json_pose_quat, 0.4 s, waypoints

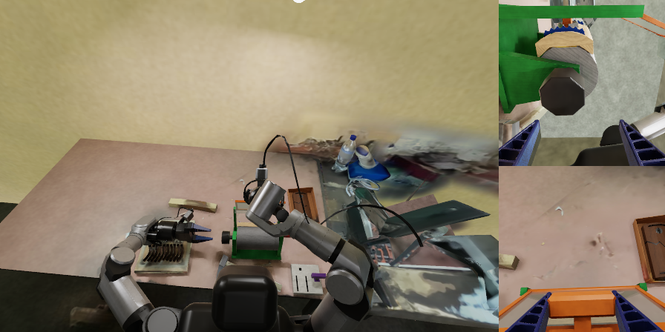R 467 -76 343, 72 0 -69, 0 -100 -1, 56. L 405 137 126, -1 -100 0, 0 0 100, 76. Camera -91 -22 1077, 70 -1 -71, 2 -100 3
{"right": {"position": [0.467, -0.076, 0.343], "rotation": [0.002, -0.920, 0.003, -0.391], "gripper": 0.056}, "left": {"position": [0.405, 0.137, 0.126], "rotation": [0.708, 0.706, -0.005, -0.002], "gripper": 0.076}}

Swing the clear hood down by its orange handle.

{"right": {"position": [0.425, -0.075, 0.325], "rotation": [-0.001, -0.934, 0.002, -0.356], "gripper": 0.036}, "left": {"rotation": [0.708, 0.706, -0.004, -0.002]}}
